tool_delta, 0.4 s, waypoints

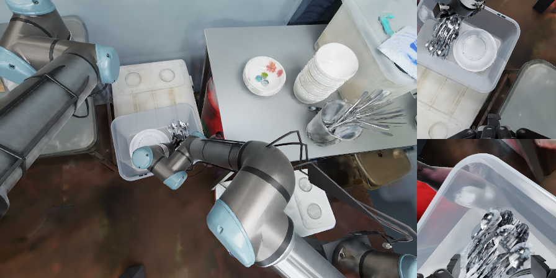R -31 995 309, 37 85 39, -42 52 -74, 88. L -324 657 409, 0 100 0, -73 0 -68, 0. Camera 701, 11 93 34, 99 -11 0

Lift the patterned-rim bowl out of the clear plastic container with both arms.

R499500500500500500499 L506476655485499506499
